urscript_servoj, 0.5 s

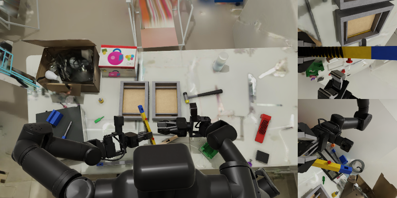R joints 9 -33 19 -111 -44 28 57, 275 -22 217, 2 100 0, 80 -1 -59, 32. L joints 103 124 35 -126 104 -29 -1, 255 37 156, 31 -84 -45, -35 -54 76, 18. Camera 36 23 1308, 33 0 -94, -3 -100 -1
servoj([0.1519, -0.5785, 0.3399, -1.9409, -0.7749, 0.4825, 1.0007]) # right
rq_move(179) # right
servoj([1.7956, 2.1647, 0.6124, -2.2055, 1.8068, -0.5086, -0.0203]) # left
rq_move(212) # left

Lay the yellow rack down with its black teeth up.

rq_move(178) # right
servoj([1.8529, 2.1655, 0.6788, -2.3359, 2.0053, -0.6039, 0.2368]) # left
rq_move(255) # left
